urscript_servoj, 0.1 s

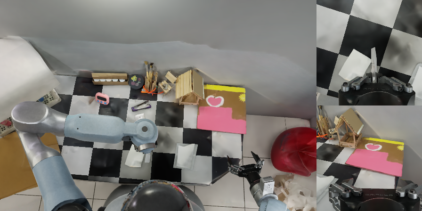R joints -112 77 72 135 17 -32 -38, 291 -339 125, 77 19 -61, 25 -97 0, 104. L joints 157 54 -111 -124 -167 -17 -83, 284 56 94, 0 0 -100, 29 -96 0, 9. Camera 79 8 1233, 34 1 -94, 7 -100 2
servoj([-1.9515, 1.3514, 1.2479, 2.3535, 0.3002, -0.5589, -0.6610]) # right
rq_move(0) # right
servoj([2.7399, 0.9496, -1.9381, -2.1575, -2.9065, -0.2916, -1.4453]) # left
rq_move(234) # left

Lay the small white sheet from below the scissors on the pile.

servoj([2.7497, 1.0571, -1.9553, -2.1076, -2.9070, -0.2981, -1.4669]) # left
rq_move(255) # left
